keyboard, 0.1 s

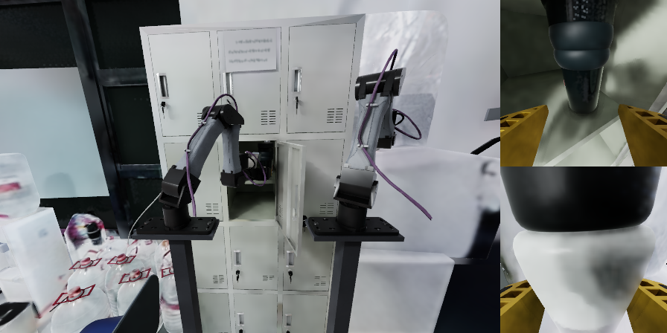R 585 37 813, 35 -9 93, 93 -9 -36, 83. L 46 217 831, 53 6 85, 85 0 -53, 90. Camera 274, -1 23 97, 100 3 0

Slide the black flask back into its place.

R> f2 x10 L> d7 w9 i1 q1
